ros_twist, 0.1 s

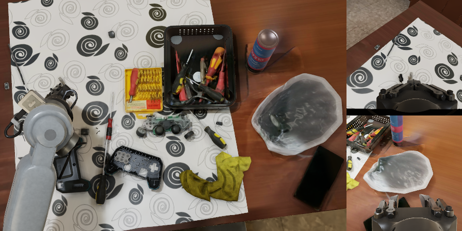R 297 -461 174, 53 19 -83, 36 -93 2, 48. L 564 246 113, 60 15 -78, 55 -79 27, 0. Camera 164 -5 1172, 26 -4 -96, -14 -99 0

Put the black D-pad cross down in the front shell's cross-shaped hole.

right_twist: {linear: {x: 0.000, y: 0.000, z: 0.000}, angular: {x: 0.00, y: 0.00, z: 0.00}}
right_gripper: {position: 0.047}
left_twist: {linear: {x: 0.028, y: 0.011, z: -0.053}, angular: {x: 0.09, y: 0.39, z: -0.51}}
left_gripper: {position: 0.040}
